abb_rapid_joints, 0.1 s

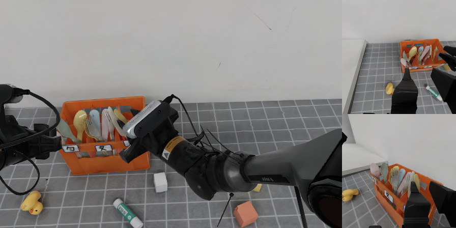R joints 47 131 -74 3 -45 -7, 418 136 160, 68 71 -16, 73 -68 7, 32. L joints -6 69 -36 12 15 -16, 326 274 233, 73 -5 -68, -7 -100 0, 45. Camera 26 31 621, 66 2 -75, 0 -100 -3
T_ROB_R: MoveAbsJ [47.1,130.7,-73.9,2.9,-45.5,-7.1], vmax, fine, tool0;
T_ROB_R: g_MoveTo 31.8;
T_ROB_L: MoveAbsJ [-6.2,68.6,-35.9,11.6,14.9,-15.7], vmax, fine, tool0;
T_ROB_L: g_MoveTo 44.7;

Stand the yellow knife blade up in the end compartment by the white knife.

T_ROB_R: MoveAbsJ [47.1,128.7,-70.9,2.7,-46.1,-6.9], vmax, fine, tool0;
T_ROB_R: g_MoveTo 32.1;
T_ROB_L: g_MoveTo 44.6;
